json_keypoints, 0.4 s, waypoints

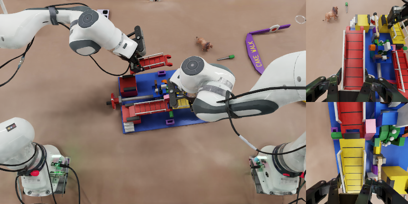R 254 -155 115, 3 -15 -99, 99 14 1, 53. L 409 77 184, 6 -43 -90, -99 -15 1, 52. Camera -94 15 1027, 35 1 -94, 1 -100 -1
{"right": {"points": [250.4, -136.3, 233.6, 218.3, -159.7, 114.7, 290.1, -149.5, 115.4]}, "left": {"points": [401.6, 128.5, 292.2, 373.2, 71.2, 184.5, 444.4, 81.9, 184.1]}}

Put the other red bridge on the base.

{"right": {"points": [250.5, -130.5, 229.4, 238.0, -151.8, 110.9, 270.1, -147.2, 111.1]}, "left": {"points": [401.5, 128.2, 292.4, 392.9, 73.9, 184.5, 424.4, 78.7, 184.3]}}
